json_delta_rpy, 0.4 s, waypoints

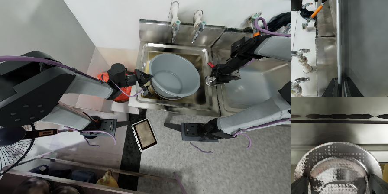R 320 -413 55, -5 -7 -100, -100 5 5, 58. L 284 3 119, 34 -92 -21, -16 16 -97, 5. Camera 43 17 542, 27 2 -96, 5 -100 -1

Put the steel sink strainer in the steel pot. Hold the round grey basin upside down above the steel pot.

{"right": {"position": {"x": 2.8, "y": 2.6, "z": 14.0}, "rotation": {"roll": -0.5, "pitch": -2.3, "yaw": 0.3}, "grip": 0.18}, "left": {"position": {"x": 0.0, "y": 0.0, "z": 2.0}, "rotation": {"roll": -0.3, "pitch": -1.1, "yaw": -0.4}, "grip": 0.00}}
